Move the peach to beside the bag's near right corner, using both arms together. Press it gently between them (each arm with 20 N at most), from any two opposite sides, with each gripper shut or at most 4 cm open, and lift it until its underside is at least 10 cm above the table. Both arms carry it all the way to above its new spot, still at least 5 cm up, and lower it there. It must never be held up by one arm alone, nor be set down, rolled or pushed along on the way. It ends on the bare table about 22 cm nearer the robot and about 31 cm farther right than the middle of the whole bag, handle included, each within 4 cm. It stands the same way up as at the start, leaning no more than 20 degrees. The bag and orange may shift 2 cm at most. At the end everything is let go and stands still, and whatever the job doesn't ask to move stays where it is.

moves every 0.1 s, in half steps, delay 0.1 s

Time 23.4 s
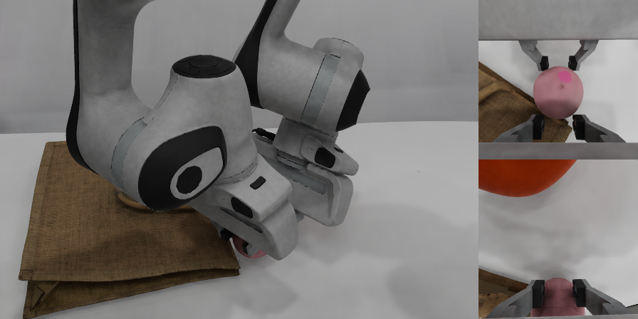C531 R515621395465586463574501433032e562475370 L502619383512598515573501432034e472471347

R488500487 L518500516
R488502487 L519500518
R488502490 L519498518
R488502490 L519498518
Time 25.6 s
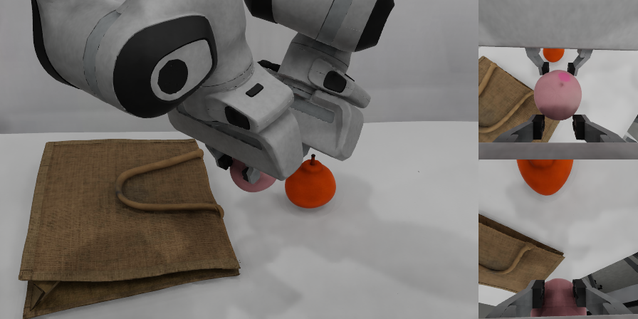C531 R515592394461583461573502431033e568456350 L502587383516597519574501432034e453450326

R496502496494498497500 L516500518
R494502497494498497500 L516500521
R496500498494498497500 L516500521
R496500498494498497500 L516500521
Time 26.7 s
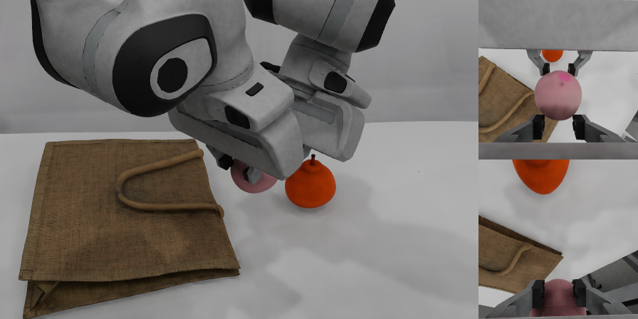C531 R515592393461583461572501431033e568456350 L503587383517597519573501432034e453450326

R545498440 L567500461
R541492447 L564498466504498496500
R547488441 L570496458504496496500
R549484439 L570496455504496496500
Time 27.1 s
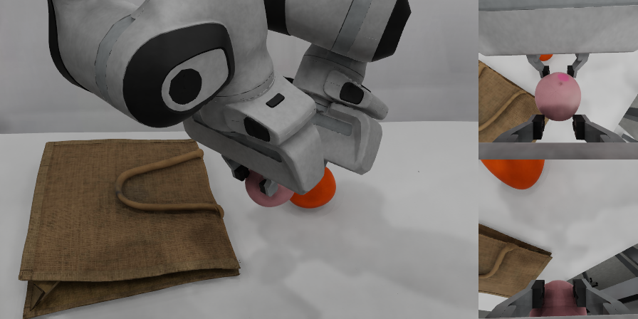C531 R521594386463583458573497432033e569454348 L509588376517597518572501431034e456449322

R541484447504498504500 L561496463504496496500
R545486440504498504500 L564498458504496496500
R548486437506500503500 L566500453504496496500
R541488447506500503500 L558500463504496496500
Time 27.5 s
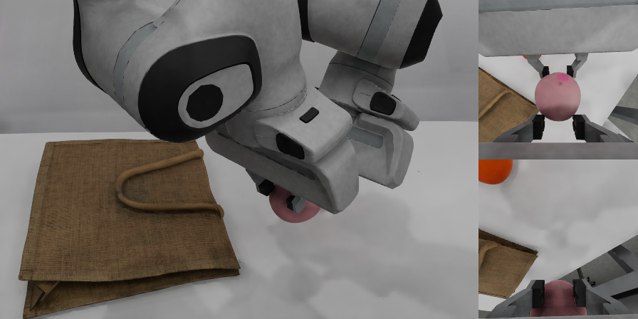C531 R528593377463582457573497432033e571451342 L517587367517597519572501431034e460449317

R544500444506500503500 L563514462503496497500
R545512443506500503500 L565528462503496497500
R537514455506500503500 L556532476504494499500
R528538469 L551562488504494499500
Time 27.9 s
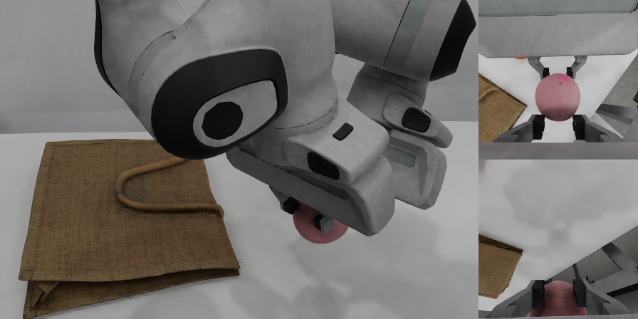C531 R535594367463582457573497432033e572449337 L523587357518597518572499430034e462450312

R522558483506500503500 L545588502506494500500
R513560494 L539590513506496500500
R503574497 L533602521506496500500
R496580501 L528602528504494499500
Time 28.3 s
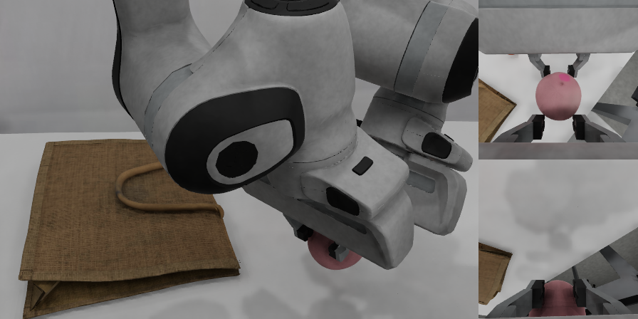C531 R539599362463583459573499431033e571450340 L526594352518597518572500430034e470453312

R490580504 L527596532506494497500
R486570505 L527582535504494496500
R486564505 L527572535504494496500
R486556502 L528564534504494496500
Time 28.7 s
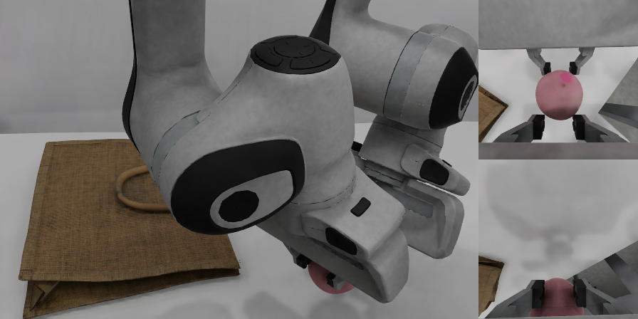C531 R540607362463584460573499431033e570455349 L527603352517597519571501430034e479460315

R486550502 L528556534503494494500
R487544501 L528552531503494494500
R487540501 L528548531503494494500
R489536499 L528542531503494494500
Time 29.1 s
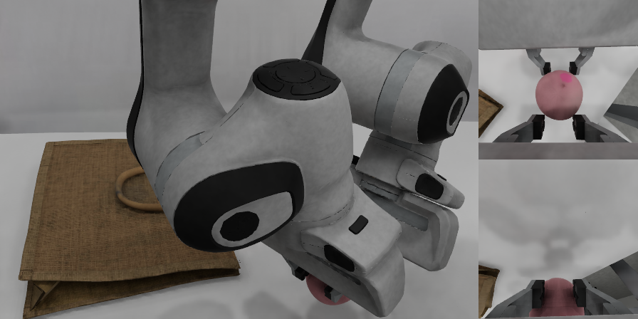C531 R539612363463584460573499431033e569459355 L526608352516597519572502430034e483463316

R489534499 L528542531503494494500
R487536498 L528544528502494493500
R487534498 L527542530503494492500
R487530498 L527538530503494492500
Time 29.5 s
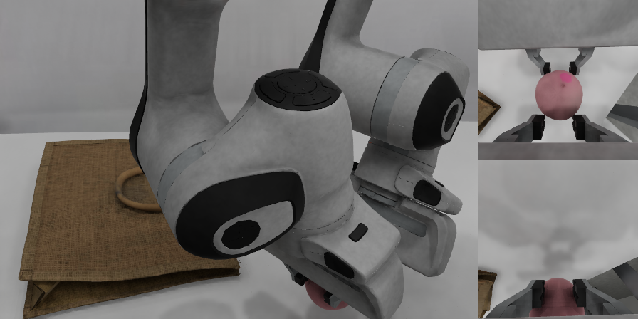C531 R539614363463584460573499431033e569461358 L527610352516597519572502430034e485465317

R487524498 L528534531503494494500
R489522497 L530530530503494494500
R489518497 L530528530503496494500
R489518497 L528526528503496494500
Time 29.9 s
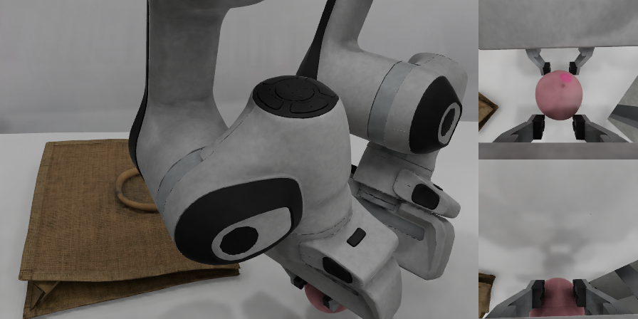C531 R539615363463584460573499431033e569462360 L526611353516597519572502430034e486466317

R489518497 L528526528503496494500
R489518497 L528526528503496494500
R489518497 L528526528503496494500
R489518497 L528526528503496494500
R489518497 L528526528503496494500
R489518497 L528526528503496494500
R489518497 L528526528503496494500
R489530497 L528536528503496494500
R489542497 L528546528503496494500
R489552497 L528556528503496494500
R489560497 L528562528502494493500
R489560497 L528560528503494492500
R489556497 L528558531503494492500
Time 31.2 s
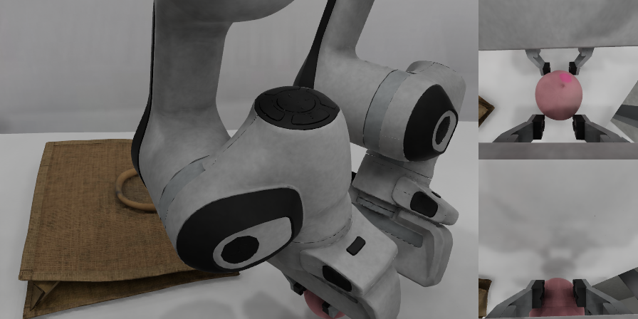C531 R539619363463584460573499431033e569465363 L526614352515597519572502430034e488469318

R490548498 L528550531503494492500
R490540498 L528544528502494493500
R490532498 L528536528502494493500
R490526498 L528530528502494493500
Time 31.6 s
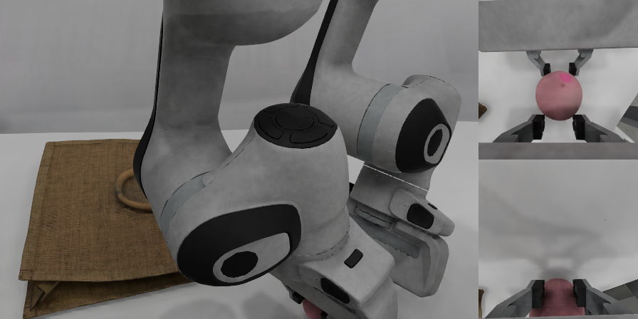C531 R539623363463583459573499431033e569469367 L526618353515597519572503430034e491472319

R508522515 L512528510503496492500
R523522531 L496528493503496492500
R531514540 L487520482502496493500
R536504546 L479512474500496494500
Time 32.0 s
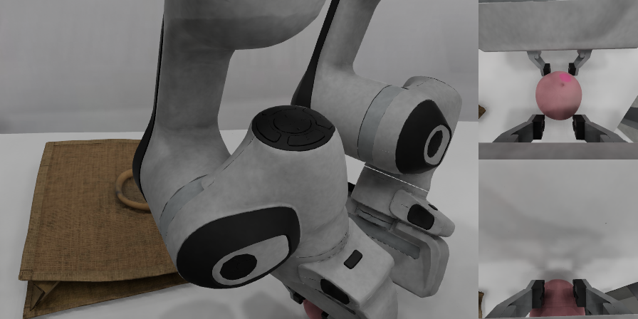C531 R540623364463583459573499431033e569469367 L526618353517597520572502431034e491472319

R532478544 L480484472
R525450539 L486458475502496496500
R518424532500500500522 L492428480502496496521
R516404526501500499522 L496406484500496497521
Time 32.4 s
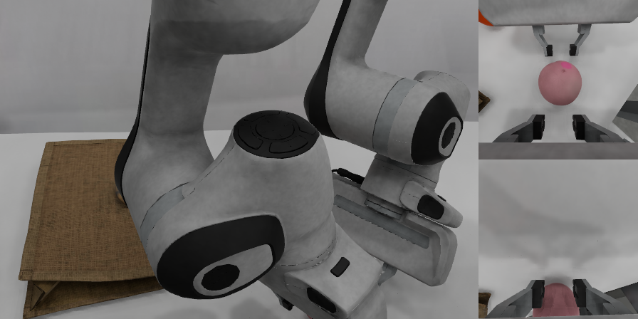C531 R543621368461582458573500432038e571467366 L523617350517596520573502431038e490471317

R516406515503500497534 L496410490500498497536
R517418509503498497521 L496420496499500499521
R515446505502498496513 L494448500499500499514
R514470503 L493474501
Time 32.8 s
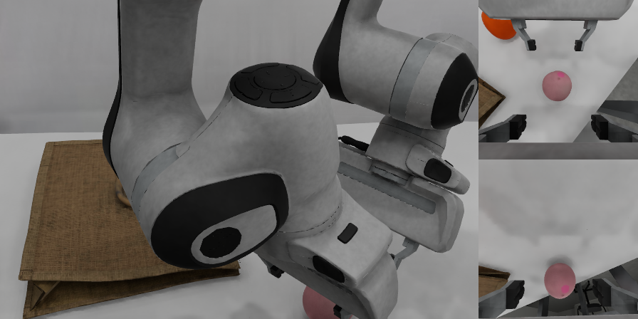C531 R543609370460582459573501431080e572458355 L523605348518596520573501432080e482461313

R513488505 L496492504
R511498506 L498502504
R510500508 L501504504
R509500510 L503502506
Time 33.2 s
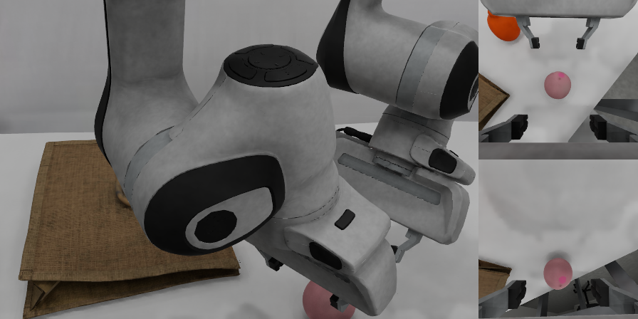C531 R544607369461583459573500432076e572456351 L522602348518596520574500432076e478458312

R507500510 L503502506
R502500509 L501502504
R498500510 L503504503
R495500507 L504504502
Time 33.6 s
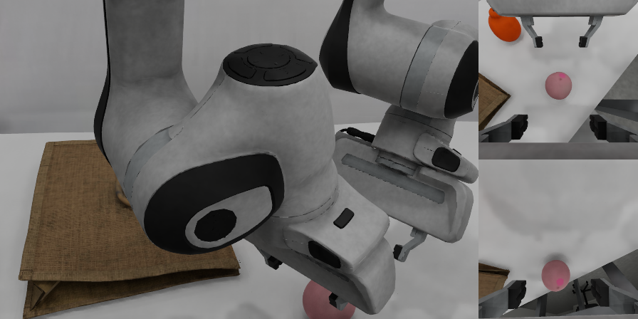C531 R546607370463583458573499432076e572456351 L522602348518596520574500432076e478458312

R497500506 L504504502
L504504502
L504504502
L504504502
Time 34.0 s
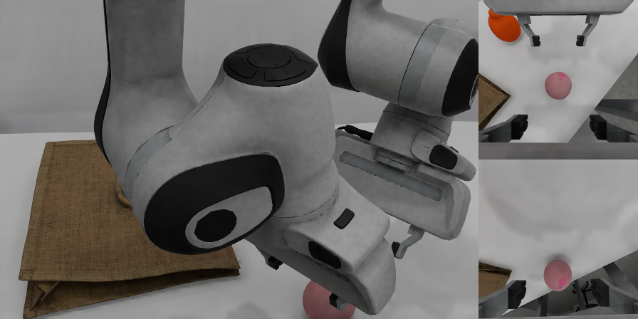C531 R545606370462583459573499432076e572456351 L522602348518596520573501432076e478458312

L503504503
L503504503
L503504503
L503504503
L503504503
L501504501
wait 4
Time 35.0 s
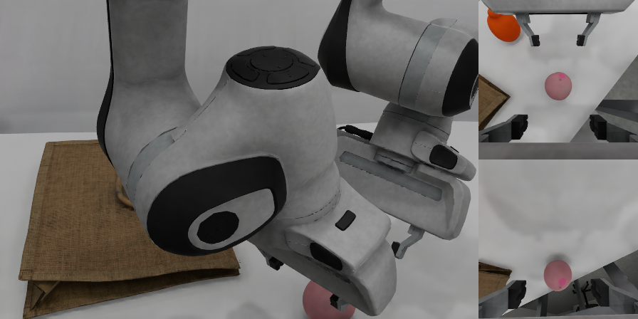C531 R545606370462583459573499432076e572456351 L523603348518596520573501432076e479459312

hold
hold
hold
hold
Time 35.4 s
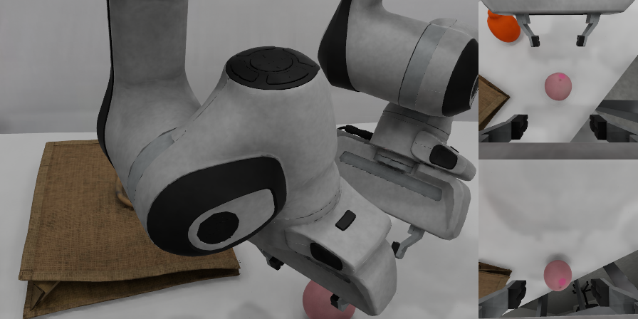C531 R545606370462583459573499432076e572456351 L523603348518596520573501432076e479459312

hold
hold
hold
hold
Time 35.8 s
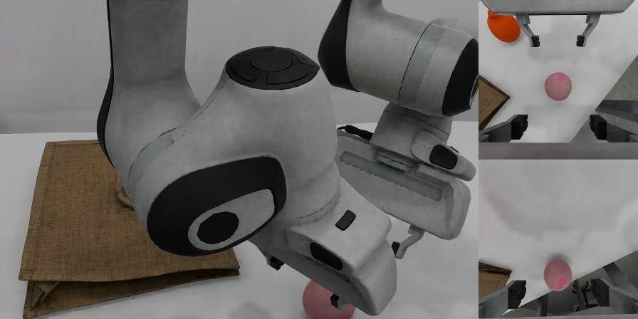C531 R545606370462583459573499432076e572456351 L523603348518596520573501432076e479459312

hold
hold
hold
hold
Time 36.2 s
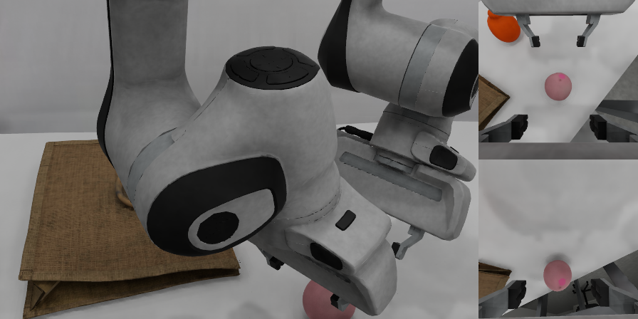C531 R545607370462583458573499432076e572456351 L523603348518596520573501432076e479459312

done
